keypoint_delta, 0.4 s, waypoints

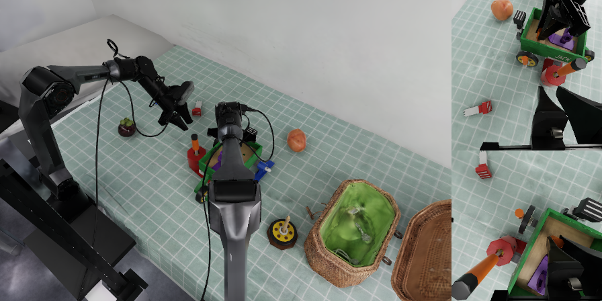R 18 727 602, 6 94 34, 98 0 -19, 17. L -130 695 659, 53 82 -20, -35 0 -94, 28. Camera 826, 0 79 62, 100 1 0

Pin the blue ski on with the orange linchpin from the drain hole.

R518446484511498503481499509 L500500500498500496502500504
